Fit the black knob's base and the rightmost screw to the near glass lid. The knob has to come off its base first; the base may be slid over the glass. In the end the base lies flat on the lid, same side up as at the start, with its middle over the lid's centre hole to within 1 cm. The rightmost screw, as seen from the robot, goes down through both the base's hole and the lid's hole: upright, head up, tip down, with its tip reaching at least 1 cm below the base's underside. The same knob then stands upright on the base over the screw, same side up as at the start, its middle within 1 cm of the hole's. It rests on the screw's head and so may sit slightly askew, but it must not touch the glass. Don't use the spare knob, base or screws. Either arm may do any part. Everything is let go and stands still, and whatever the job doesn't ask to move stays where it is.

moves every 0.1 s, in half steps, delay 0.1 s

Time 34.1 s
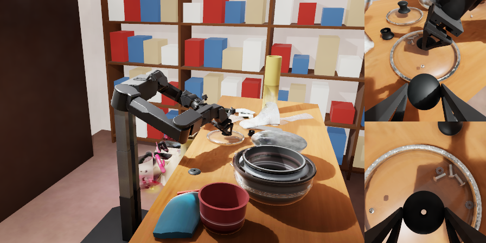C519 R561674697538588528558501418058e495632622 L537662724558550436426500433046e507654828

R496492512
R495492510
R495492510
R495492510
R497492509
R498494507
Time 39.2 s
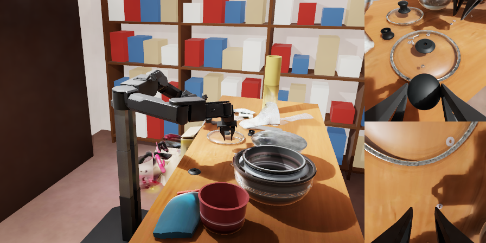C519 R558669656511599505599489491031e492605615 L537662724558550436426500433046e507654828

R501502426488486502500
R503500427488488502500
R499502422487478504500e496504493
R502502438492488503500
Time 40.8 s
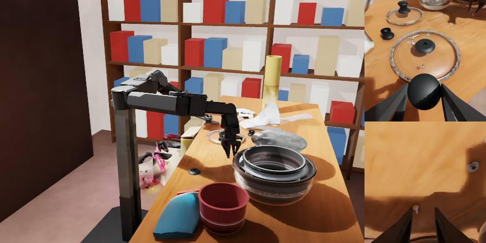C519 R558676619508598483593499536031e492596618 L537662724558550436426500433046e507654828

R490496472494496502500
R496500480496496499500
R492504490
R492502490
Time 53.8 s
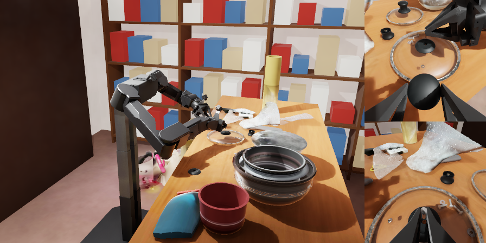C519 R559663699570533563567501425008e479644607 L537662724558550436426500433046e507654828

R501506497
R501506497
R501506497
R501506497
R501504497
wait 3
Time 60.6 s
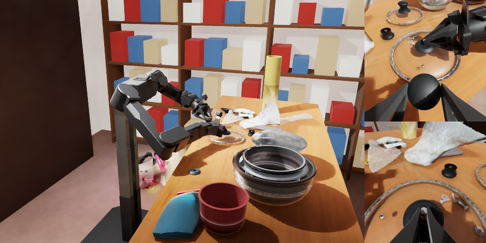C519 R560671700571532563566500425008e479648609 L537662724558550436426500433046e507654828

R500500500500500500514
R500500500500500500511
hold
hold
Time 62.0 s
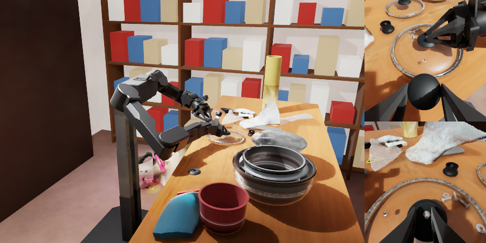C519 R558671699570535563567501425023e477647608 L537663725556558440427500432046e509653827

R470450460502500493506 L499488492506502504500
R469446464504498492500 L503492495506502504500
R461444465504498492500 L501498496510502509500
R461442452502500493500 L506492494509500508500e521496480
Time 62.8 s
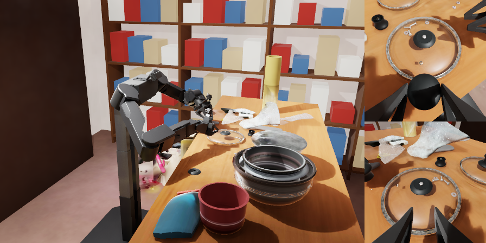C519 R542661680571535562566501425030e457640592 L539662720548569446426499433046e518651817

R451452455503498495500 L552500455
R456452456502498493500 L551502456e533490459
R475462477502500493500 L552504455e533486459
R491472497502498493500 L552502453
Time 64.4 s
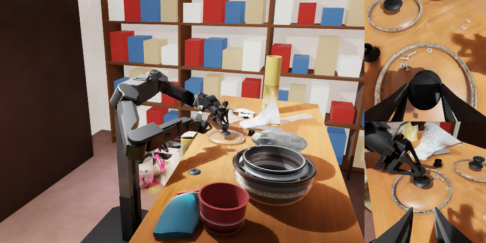C519 R534655673570533563567501425030e447636586 L559664699548569447426500433046e530650798

L507498496
L505496496
L503496497
L503496497
L503496497
L503498497
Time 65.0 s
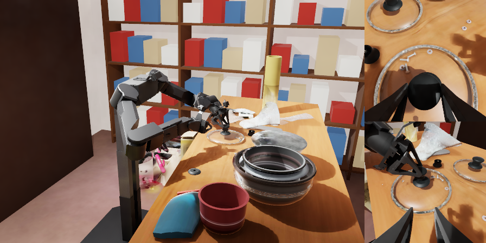C519 R534655672570533563567501425030e447636586 L560664699549569447426500433046e530650797

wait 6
L498502501
L498504501
L496508501
L496510501
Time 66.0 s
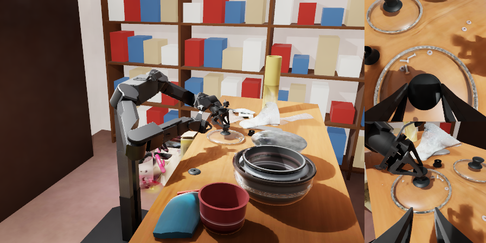C519 R534655672570533563567501425030e447636586 L560664698549569447426500433046e531650797

L497512503
L497514503
L497518503
L495522504
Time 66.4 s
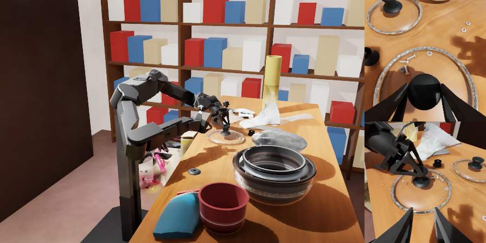C519 R534655672570533563567501425030e447636586 L560665698549569446426501433046e531650797

L497522505
L497520505
L499516504
L497514505
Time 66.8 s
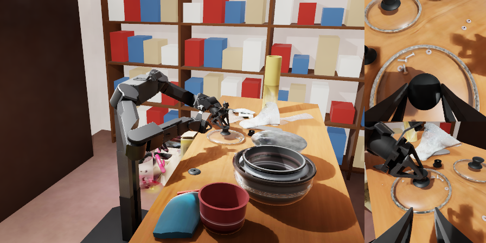C519 R534655672570533563567501425030e447636586 L560667698549569446426500433046e530651797

L497512505
L497512505
L497512505
L499508504
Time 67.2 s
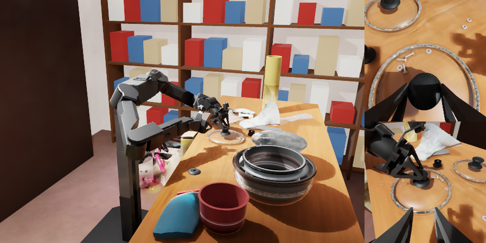C519 R534655672570533563567501425030e447636586 L560667698548569446426500433046e530651797

L500500500
hold
hold
hold
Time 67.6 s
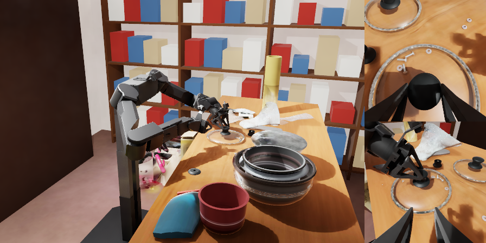C519 R534655672570533563567501425030e447636586 L560667698549569446426500433046e530651797

L499498498500500500519
L499498498499500498519
L501496497497500499514
L499496498
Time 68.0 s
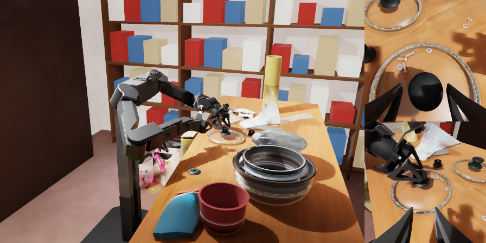C519 R534655672570533563567501425030e447636586 L560667698549569447426500433063e530651797

L499496498
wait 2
L491484510
L481470519
L472444530
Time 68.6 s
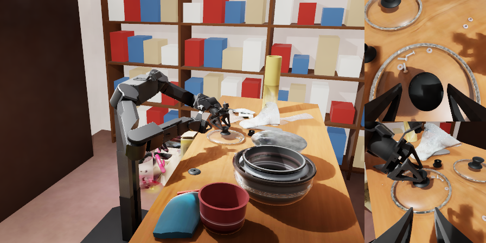C519 R534655672570533563567501425030e447636586 L558666698548570447426499433064e530650798

L467428541
L469406546498502494500
L463400546497502492500
L477430531497502491500
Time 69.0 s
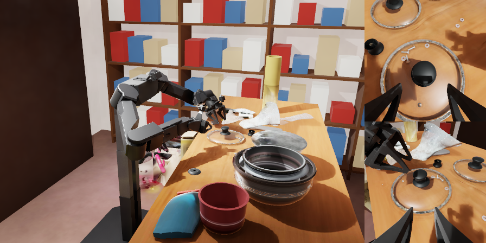C519 R534655672570533563567501425030e446636586 L553656705547571447426499433064e530646801

L489464516497502492500e503466520
L497490510e503476514
L500490513
L499490509
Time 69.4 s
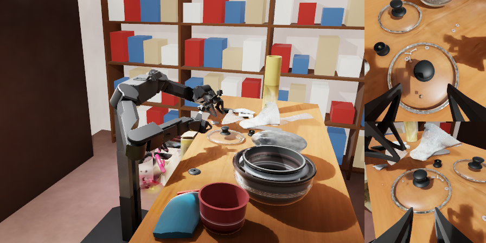C519 R534655672570533563567501425030e447636586 L551650707548569446426499433064e531642803

L499492509
L500492506
L499496504
hold
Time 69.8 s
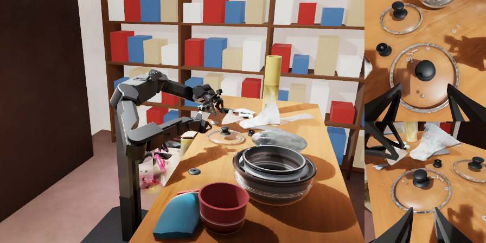C519 R534655672570533563567501425030e447636586 L551649708549569446426500433064e531641804

hold
hold
hold
hold
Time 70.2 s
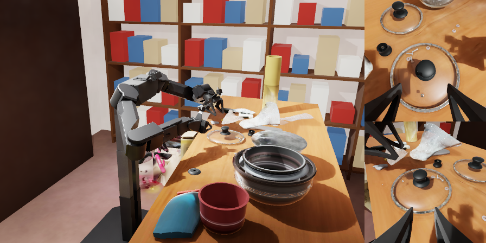C519 R534655672570533563567501425030e447636586 L551649708549569446426500433064e531641804

hold
hold
hold
hold
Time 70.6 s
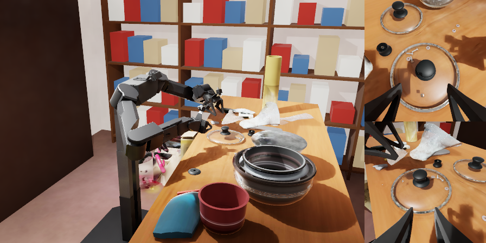C519 R534655672570533563567501425030e447636586 L551649708549569446426500433064e531641804

hold
hold
hold
hold
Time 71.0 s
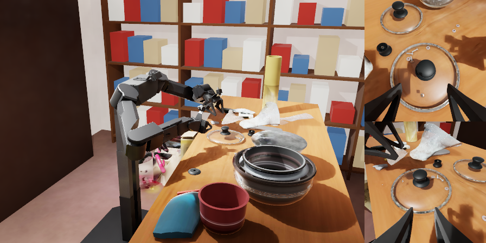C519 R534655672570533563567501425030e447636586 L551649708549569446426500433064e531640804

done
